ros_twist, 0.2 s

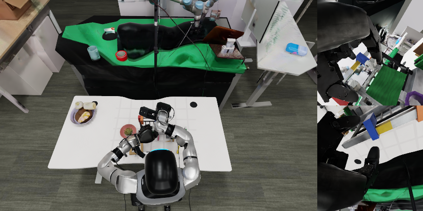R 393 -13 249, 2 26 -97, 100 -8 0, 52, tips -10 56 129, -3 118 127, -44 50 62. L 333 44 166, 77 -9 -63, 11 99 -1, 67, tips -18 -46 127, -20 -126 126, -52 -47 58. Camera -146 11 1138, 57 -3 -82, -7 -100 -1

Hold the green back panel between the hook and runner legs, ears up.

right_twist: {linear: {x: 0.000, y: 0.000, z: 0.000}, angular: {x: 0.00, y: 0.00, z: 0.00}}
right_gripper: {position: 0.058}
right_thumb: {thumb_x: 0.000, thumb_y: 0.000, thumb_z: 0.000}
right_index: {index_x: 0.000, index_y: 0.000, index_z: 0.000}
right_middle: {middle_x: 0.000, middle_y: 0.000, middle_z: 0.000}
left_twist: {linear: {x: 0.001, y: 0.002, z: 0.000}, angular: {x: 0.00, y: 0.00, z: 0.02}}
left_gripper: {position: 0.023}
left_thumb: {thumb_x: 0.000, thumb_y: 0.000, thumb_z: 0.000}
left_index: {index_x: 0.000, index_y: 0.000, index_z: 0.000}
left_middle: {middle_x: 0.000, middle_y: 0.000, middle_z: 0.000}
